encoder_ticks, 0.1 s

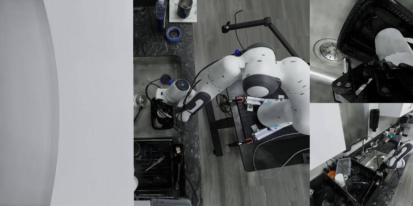R joints -37 55 21 -112 11 180 -65, 623 -157 -61, 35 14 -93, -42 91 -2, 6. Camera 667 31 1205, -1 -18 -98, -99 15 -1
1626,2673,2285,769,2177,4097,1306,6

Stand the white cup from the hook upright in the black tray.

1625,2691,2286,787,2172,4098,1300,0
